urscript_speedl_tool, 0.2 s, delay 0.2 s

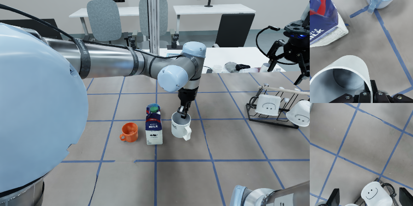R 423 295 447, 0 100 1, -43 -1 90, 88. L 120 514 483, 0 100 0, 48 0 88, 5. Camera 640, -2 67 74, 100 2 0

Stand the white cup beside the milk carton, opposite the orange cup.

speedl(in_tool([0.000, 0.000, 0.000, 0.00, 0.00, 0.00]), a=5) # right
rq_move(0) # right
speedl(in_tool([-0.001, 0.001, 0.054, 0.00, 0.00, 0.00]), a=5) # left
rq_move(255) # left
